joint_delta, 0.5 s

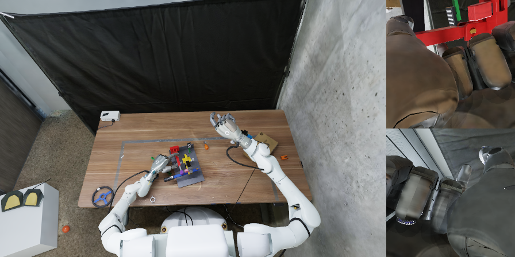R joints -37 -66 -16 -119 -81 -2 -27, 595 -131 506, 98 18 -1, 11 -65 -75, 21, tips -40 -149 230, -38 -177 231, -13 -144 130, 6 -146 130, 25 -150 123. L joints 36 43 48 -67 37 -38 46, 543 94 112, 38 -79 -48, 77 -2 64, 44, tips -40 136 237, -39 189 236, -12 143 138, 9 144 134, 28 149 125. Camera -86 2 1391, 56 -1 -83, -4 -100 -2

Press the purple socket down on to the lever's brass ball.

R500500500500500500500503t500499500i500500500 L535525449480520468498502t500500500i500499500r500500500l500500500
